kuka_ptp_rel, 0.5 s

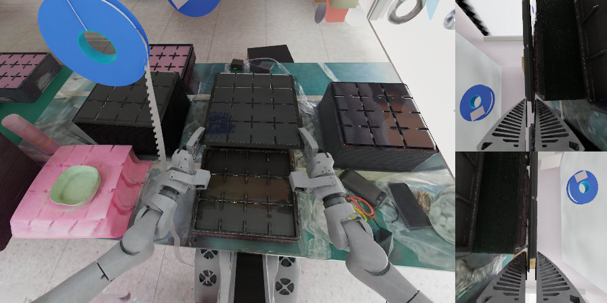R joints -83 -42 -40 -100 -51 -23 -15, 648 -167 202, 97 23 -5, 4 3 100, 17. L joints 84 49 41 -101 45 23 19, 642 187 199, 97 -24 -5, -4 4 -100, 15. Camera 212 29 780, 52 8 -85, 8 -100 -5

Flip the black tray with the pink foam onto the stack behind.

R: PTP_REL {A1 1.10, A2 2.30, A3 -1.27, A4 5.52, A5 -0.56, A6 1.53, A7 -3.28}
R: GRIP(0.0)
L: PTP_REL {A1 -1.06, A2 -2.82, A3 1.33, A4 5.30, A5 0.38, A6 -1.47, A7 3.07}
L: GRIP(0.0)
